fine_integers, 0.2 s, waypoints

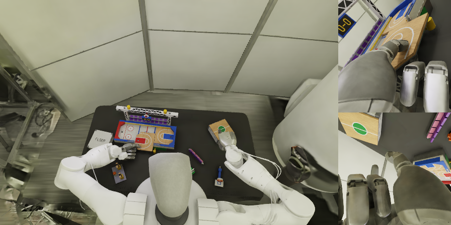R 464 -282 217, 49 -5 -87, -86 9 -49, 27, tips -50 -72 197, -45 -106 197, -28 -73 99, -8 -77 94, 10 -84 84. L 431 217 57, 28 -96 -4, -11 1 -99, 7, tips -44 85 189, -44 99 187, -28 77 99, -7 79 94, 11 85 83. Camera -85 15 1320, 54 2 -84, 7 -100 2
46415,-28236,21652,-18359,20437,-5412,2683,-4953,-7235,19691,-4547,-10571,19658,-2829,-7323,9929,-822,-7704,9416,1020,-8450,8411,43111,21683,5668,-4244,21387,-20795,716,-4403,8459,18910,-4372,9923,18722,-2817,7666,9911,-737,7903,9404,1115,8542,8342

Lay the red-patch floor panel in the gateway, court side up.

46412,-28257,21659,-18335,20435,-5430,2858,-4921,-7310,19664,-4517,-10494,19629,-2829,-7323,9929,-826,-7711,9409,1019,-8450,8411,43122,21721,5652,-4247,21389,-20787,0,-4409,8443,18919,-4356,9887,18702,-2820,7671,9905,-746,7917,9387,1115,8542,8342
